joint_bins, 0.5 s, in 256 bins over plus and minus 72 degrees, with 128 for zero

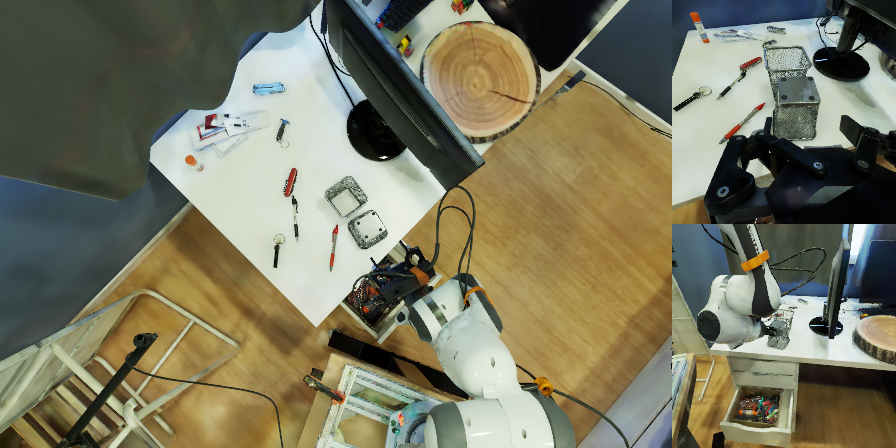R joints 13 16 10 -153 148 133 5, 412 262 124, 53 66 -53, 78 -62 0, 88. Camera 298 366 1474, 10 4 -99, 35 -94 0

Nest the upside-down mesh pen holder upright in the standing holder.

131 141 129 142 129 131 126 255
